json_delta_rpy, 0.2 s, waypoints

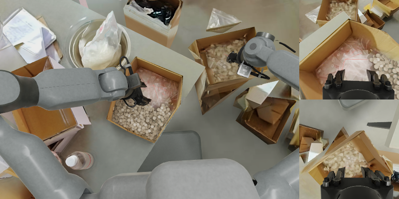R 500 -345 43, 20 -5 -98, 40 92 4, 42. L 380 24 93, 11 -41 -91, -96 -27 0, 56. Camera 120 30 1228, 20 -1 -98, -6 -100 0

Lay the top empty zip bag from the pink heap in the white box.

{"right": {"position": {"x": -38.4, "y": 20.3, "z": 53.1}, "rotation": {"roll": 0.9, "pitch": 0.7, "yaw": 3.0}, "grip": 0.38}, "left": {"position": {"x": -4.4, "y": 31.1, "z": 48.3}, "rotation": {"roll": 0.5, "pitch": 0.1, "yaw": 1.1}, "grip": 0.51}}
